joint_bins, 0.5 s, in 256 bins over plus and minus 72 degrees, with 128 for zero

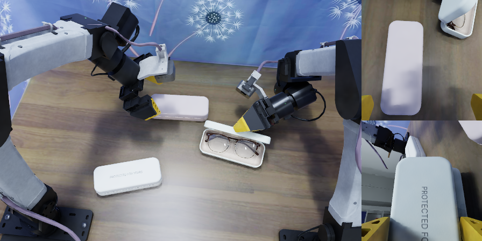R joints 10 127 76 -83 -65 -67, 249 -109 69, -45 84 -29, 45 -7 -89, 64. L joints -21 97 69 -46 35 58, 296 93 109, 0 -61 -80, -100 -8 6, 90. Camera -118 -4 709, 50 5 -86, 10 -100 0

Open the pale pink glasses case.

128 128 128 128 128 128 144 128 131 131 126 128 129 247
